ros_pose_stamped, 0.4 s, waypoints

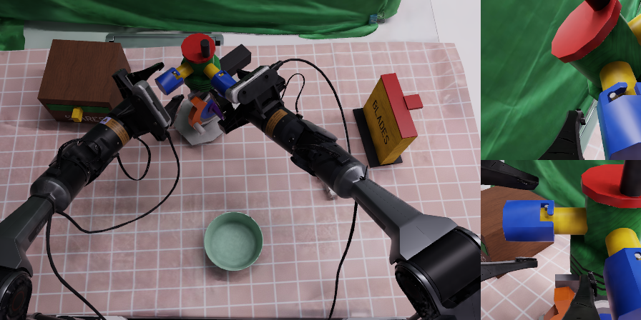R 436 16 216, 70 63 -33, 67 -74 1, 62. L 440 130 213, 81 -54 -23, -52 -47 -71, 61. Camera 10 -3 912, 37 -1 -93, 1 -100 1
right_pose: {position: {x: 0.4360, y: 0.0159, z: 0.2160}, orientation: {x: -0.761, y: -0.295, z: -0.540, w: 0.206}}
right_gripper: {position: 0.0619}
left_pose: {position: {x: 0.4396, y: 0.1296, z: 0.2126}, orientation: {x: -0.598, y: 0.509, z: -0.615, w: 0.071}}
left_gripper: {position: 0.0611}

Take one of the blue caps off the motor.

right_pose: {position: {x: 0.4369, y: 0.0171, z: 0.2115}, orientation: {x: -0.763, y: -0.295, z: -0.537, w: 0.207}}
right_gripper: {position: 0.0202}
left_pose: {position: {x: 0.4410, y: 0.1317, z: 0.2118}, orientation: {x: -0.600, y: 0.510, z: -0.612, w: 0.076}}
left_gripper: {position: 0.0197}
